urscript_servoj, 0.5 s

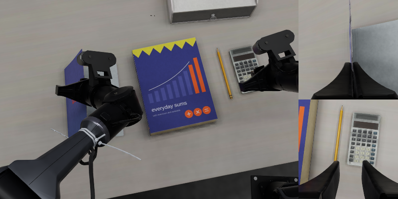R joints -3 77 -48 7 46 -15, 293 -278 154, 39 8 -92, 20 -98 0, 27. L joints -39 107 -67 41 64 -60, 330 149 121, 48 43 -76, -2 -86 -50, 3. Camera 75 19 892, 25 -3 -97, -13 -99 0
servoj([-0.0592, 1.3503, -0.8401, 0.1279, 0.7964, -0.2651]) # right
rq_move(186) # right
servoj([-0.6870, 1.8741, -1.1614, 0.7193, 1.1226, -1.0484]) # left
rq_move(248) # left

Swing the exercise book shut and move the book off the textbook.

rq_move(182) # right
servoj([-0.6865, 1.8958, -1.1504, 0.7263, 1.1359, -1.0630]) # left
rq_move(255) # left
